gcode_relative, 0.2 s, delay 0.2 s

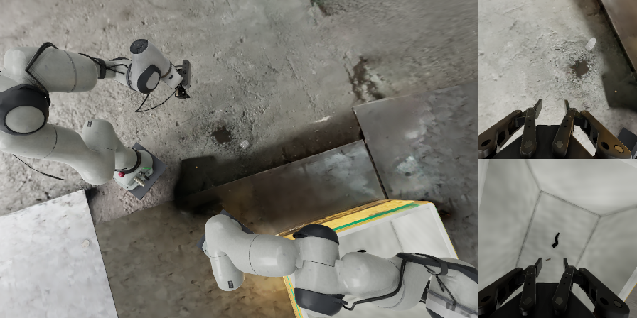R 321 -953 367, -1 0 -100, -24 -97 0, 51. L 450 291 277, 15 -21 -97, -82 -58 0, 54. Camera 199 -219 1274, 13 9 -99, 60 -80 0

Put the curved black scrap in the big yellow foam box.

T1 G91 G1 X0.0 Y0.5 Z0.2 A0.0 B0.0 C0.0 S50.4
T2 G91 G1 X0.0 Y0.0 Z0.0 A0.0 B0.0 C0.0 S53.8
